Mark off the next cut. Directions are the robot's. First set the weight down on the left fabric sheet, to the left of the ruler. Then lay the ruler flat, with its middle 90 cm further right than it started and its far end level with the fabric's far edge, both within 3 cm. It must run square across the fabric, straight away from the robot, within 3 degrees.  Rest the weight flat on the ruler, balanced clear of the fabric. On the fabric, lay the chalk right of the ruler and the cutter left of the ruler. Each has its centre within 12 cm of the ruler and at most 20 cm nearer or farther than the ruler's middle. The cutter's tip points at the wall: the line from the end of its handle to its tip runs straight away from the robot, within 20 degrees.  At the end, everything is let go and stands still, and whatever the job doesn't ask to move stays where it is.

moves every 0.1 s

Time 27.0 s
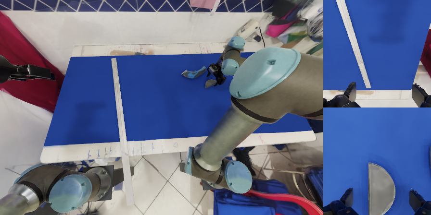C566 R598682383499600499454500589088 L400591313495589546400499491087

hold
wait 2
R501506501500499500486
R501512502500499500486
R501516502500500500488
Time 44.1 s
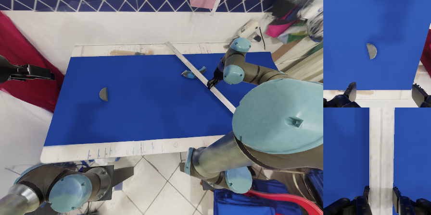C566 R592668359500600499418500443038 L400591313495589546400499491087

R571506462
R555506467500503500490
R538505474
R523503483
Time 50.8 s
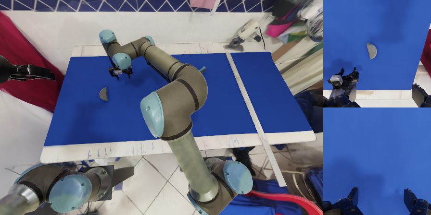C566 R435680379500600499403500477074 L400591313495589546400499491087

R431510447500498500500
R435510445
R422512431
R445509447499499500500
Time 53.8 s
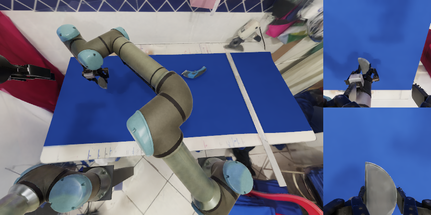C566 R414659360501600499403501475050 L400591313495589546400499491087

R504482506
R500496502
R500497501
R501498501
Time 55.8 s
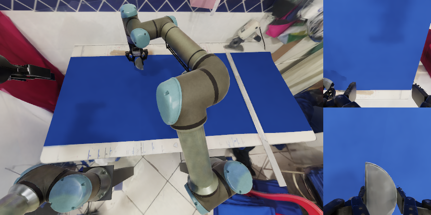C566 R468661399500600499402500478050 L400591313495589546400499491087

R623509544500502500490
R611507538
R617508528501502500490
R638511519501502501490
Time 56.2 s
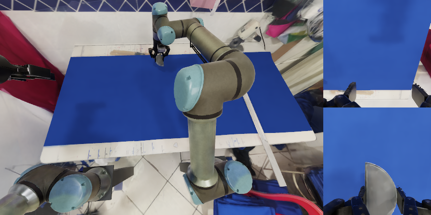C566 R501663411500600499402500480050 L400591313495589546400499491087

R625510516
R622509502500502500490
R638512488
R624511487
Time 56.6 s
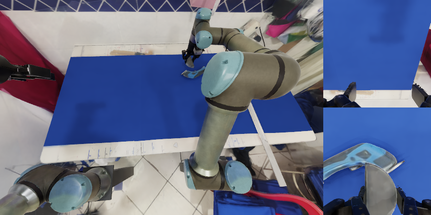C566 R562669413500600499401500483050 L400591313495589546400499491087

R615510475500502500490
R624512460500503500490
R611511463
R596511455
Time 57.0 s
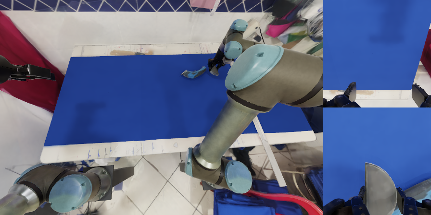C566 R602673402500600499401500486050 L400591313495589546400499491087

R598513442501502500490
R588512446
R572510445
R570511436500501500490
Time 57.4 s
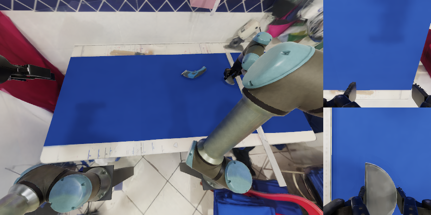C566 R633677382500600499401500488050 L400591313495589546400499491087

R587515412500502500490
R567512420500502500490
R551511429
R537509441500502500490
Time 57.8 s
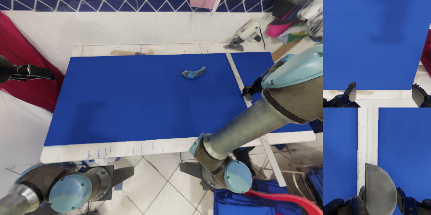C566 R657681353500600499400500490050 L400591313495589546400499491087

R524507456
R514504473
R505502489
R501500498
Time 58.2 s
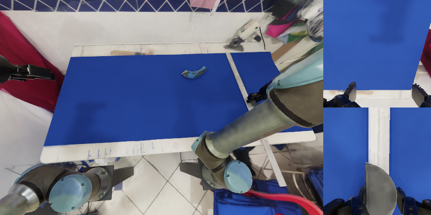C566 R662683344500600499400500491050 L400591313495589546400499491087

R500500501
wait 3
R499506500
R499512500
R499512500
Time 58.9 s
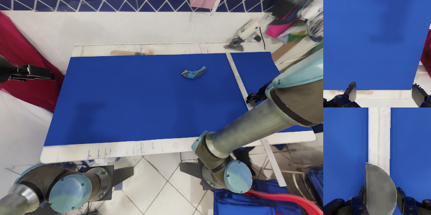C566 R662685344500600499400500491050 L400591313495589546400499491087

R500509500
R500504500
R499504500
R499502500500500500519
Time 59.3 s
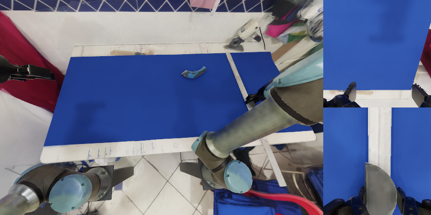C566 R662687344500600499400500491050 L400591313495589546400499491087

R499502500500500500519
R499501500500500500519
R499501500500500501512
R499488500
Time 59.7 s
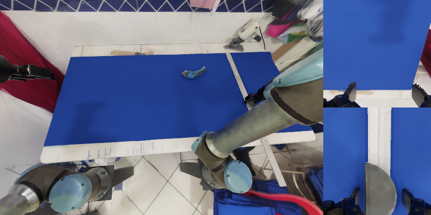C566 R662687344500600499400500491069 L400591313495589546400499491087

R500475500
R490460503500500499474
R478455505500500499474
R468451508500500499476
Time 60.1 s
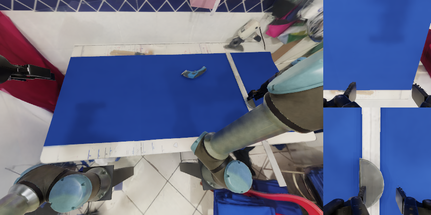C566 R657673345500600499400500491046 L400591313495589546400499491087

R468450508500500500492
R480468506
R492486502
hold
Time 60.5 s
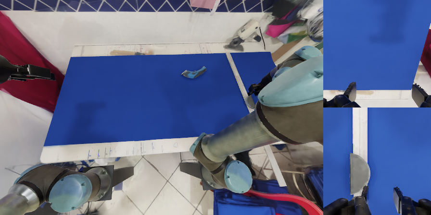C566 R650663347500600499400500491042 L400591313495589546400499491087

hold
R494500501
R477501504
R451503508500499500500
R424505508500498500500
R402507504500497500500
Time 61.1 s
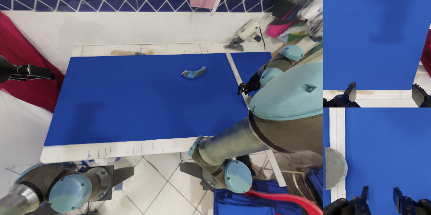C566 R630665349500600499401499490042 L400591313495589546400499491087

R385509494500497500500
R375511482501497500500
R370514467501496499500
R370516451500496499500
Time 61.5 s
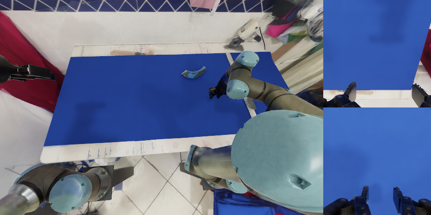C566 R585669340500600499401500485042 L400591313495589546400499491087

R378519435500496500500
R389521421500496500500
R404522412500496500500
R422522407500496500500
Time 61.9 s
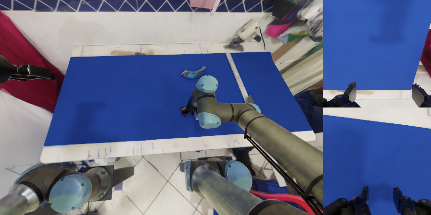C566 R546677311500600499402500480042 L400591313495589546400499491087

R440522408500497500500
R456522412501497500500
R470520422500497500500
R482518435
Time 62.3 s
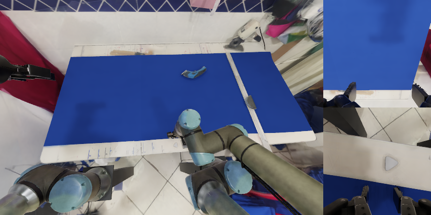C566 R530685280500600499403500477042 L400591313495589546400499491087

R490514451500498500500
R495508470
R498503488
R500500498
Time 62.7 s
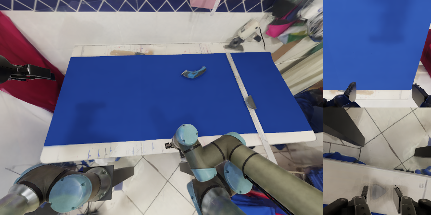C566 R528688269500600499403500475042 L400591313495589546400499491087

hold
hold
hold
hold
R500501500500500500491
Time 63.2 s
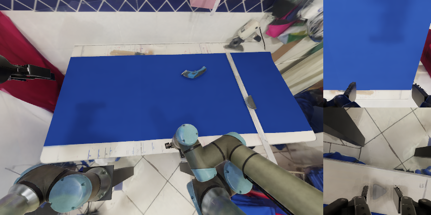C566 R528688269500600499403500475042 L400591313495589546400499491087

R500502500500500500491
R500503500500500500492
R500503500
R500503500
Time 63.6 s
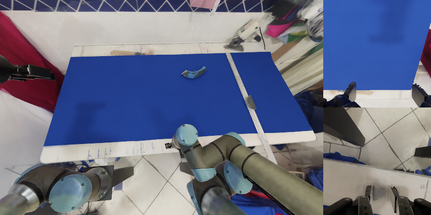C566 R528689269500600499403500475033 L400591313495589546400499491087

R500503500
R500503500
R500502500
R500502500
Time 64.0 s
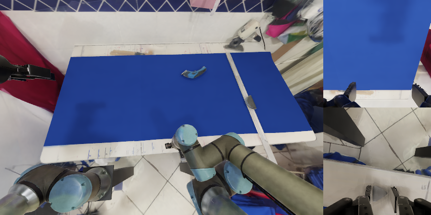C566 R528689269500600499403500475033 L400591313495589546400499491087

hold
R500502500
hold
R500502500
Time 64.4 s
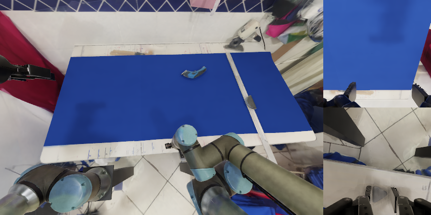C566 R529690269500600499403500475033 L400591313495589546400499491087

hold
hold
hold
hold
hold
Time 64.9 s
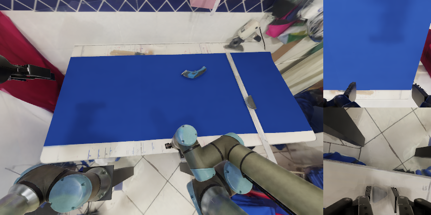C566 R529690269500600499403500475033 L400591313495589546400499491087

R500500500500499500467
R500500500500499500467
R500500500500500500469
R500500500500500500477
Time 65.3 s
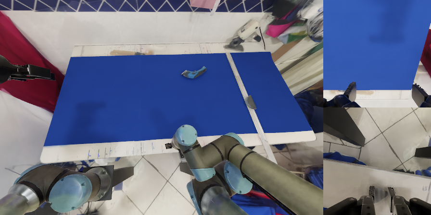C566 R529690269500600499403500475023 L400591313495589546400499491087

R500500500500500500477
R500500500500500500477
R500490500
R500480500
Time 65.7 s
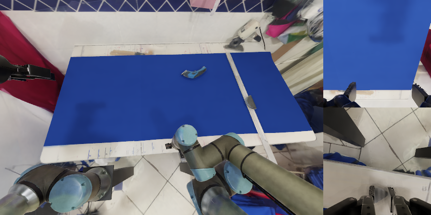C566 R529689269500600499403500475023 L400591313495589546400499491087

R503464513
R506457524
R508451534
R508452532
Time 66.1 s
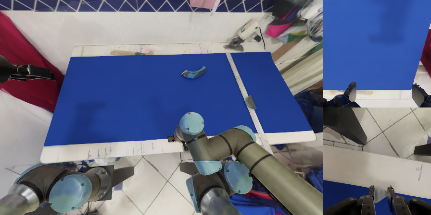C566 R531673277500600499403500475023 L400591313495589546400499491087

R505469521
R502487509
hold
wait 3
R501500503
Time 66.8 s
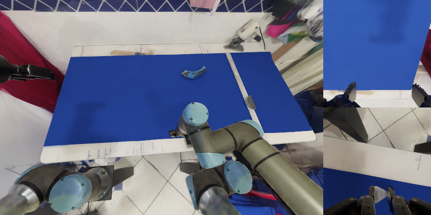C566 R532668281500600499403500475023 L400591313495589546400499491087

R505498512
R511497526
R518495541
R527495553
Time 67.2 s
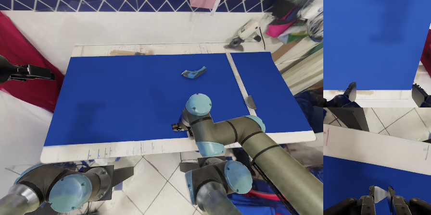C566 R536667292500600499403500475023 L400591313495589546400499491087

R539494562
R552496569
R566498572
R581500572
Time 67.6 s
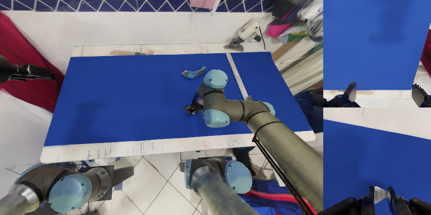C566 R556665317500600499403500475023 L400591313495589546400499491087

R597503567
R611506559
R622510548
R629513534
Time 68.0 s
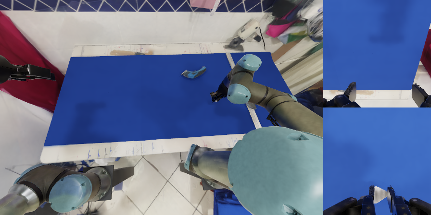C566 R597668338500600499403500475023 L400591313495589546400499491087

R634516518
R634518502
R629520488
R620521477
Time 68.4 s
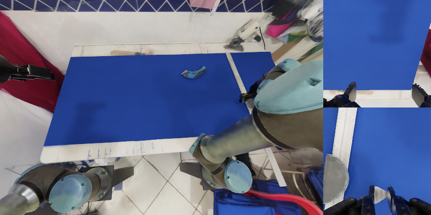C566 R645675339500600499403500475023 L400591313495589546400499491087

R607521469
R591519466
R574517467
R554513472
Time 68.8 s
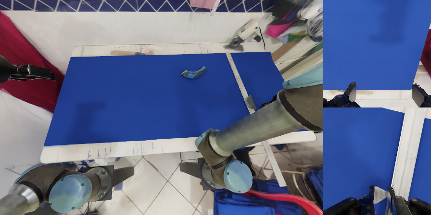C566 R677681327500600499403500475023 L400591313495589546400499491087

R532508482
R514503492
R503501498
hold
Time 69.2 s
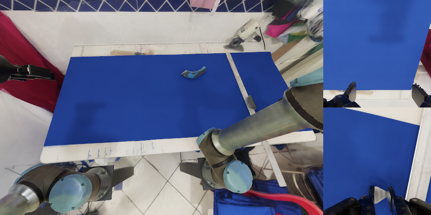C566 R683683324500600499403500475023 L400591313495589546400499491087

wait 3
R500506500
R500512500
R500517500
R500514500
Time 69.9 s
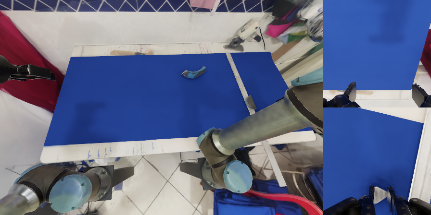C566 R683687324500600499403500475023 L400591313495589546400499491087

R500509500
R500506500
R500504500
R500503500
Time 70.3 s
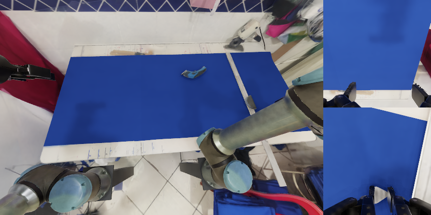C566 R683689324500600499403500475023 L400591313495589546400499491087

R499502500500500500517
R499501500500500500517
R499501500500500500517
R500500500500500500509
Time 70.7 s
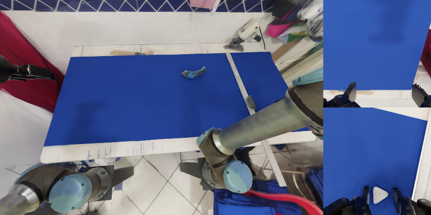C566 R683689324500600499403500475040 L400591313495589546400499491087

R500490500
R500481500
R496464512500500500528
R491457523500500500528
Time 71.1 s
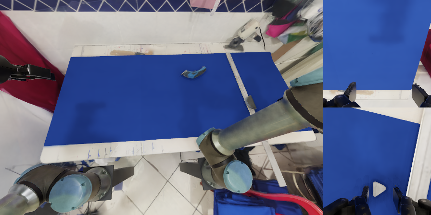C566 R682682326500600499403500475048 L400591313495589546400499491087

R487450532500500500526
R486451531500500500514
R492468520
R496486508
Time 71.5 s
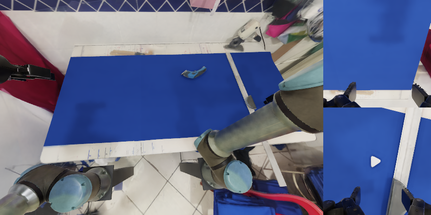C566 R678667335500600499403499475068 L400591313495589546400499491087

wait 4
R499500504500498499500
R493501514500492499500
R484502528500483500500
R474503543500475500500
